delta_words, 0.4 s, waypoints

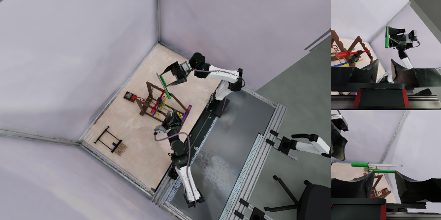R 3 793 406, -77 -22 -60, -47 -43 77, 63. L 36 837 230, -27 -16 95, 67 -74 6, 37. Camera 1298, 1 96 28, 100 -1 0

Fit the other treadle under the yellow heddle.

R left 12 down 12 away 1 tipnear 1 cw 1 tipright 2 close 10 L close 1
